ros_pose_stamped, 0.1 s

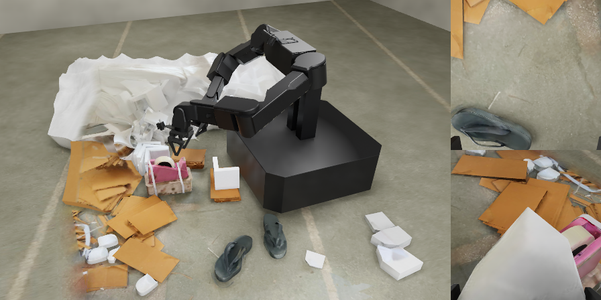R 421 -133 276, 68 63 -37, 71 -69 12, 69. L 532 139 373, 16 13 -98, -57 -80 -20, 75. Camera 810 1493 1309, -27 -78 -56, -94 33 0
right_pose: {position: {x: 0.4207, y: -0.1331, z: 0.2757}, orientation: {x: -0.749, y: -0.354, z: -0.534, w: 0.171}}
right_gripper: {position: 0.0691}
left_pose: {position: {x: 0.5320, y: 0.1391, z: 0.3735}, orientation: {x: -0.946, y: 0.308, z: -0.054, w: 0.086}}
left_gripper: {position: 0.0746}

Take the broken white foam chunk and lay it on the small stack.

right_pose: {position: {x: 0.4013, y: -0.1882, z: 0.2624}, orientation: {x: -0.781, y: -0.318, z: -0.512, w: 0.162}}
right_gripper: {position: 0.0645}
left_pose: {position: {x: 0.5376, y: 0.1534, z: 0.3739}, orientation: {x: -0.950, y: 0.293, z: -0.055, w: 0.094}}
left_gripper: {position: 0.0748}
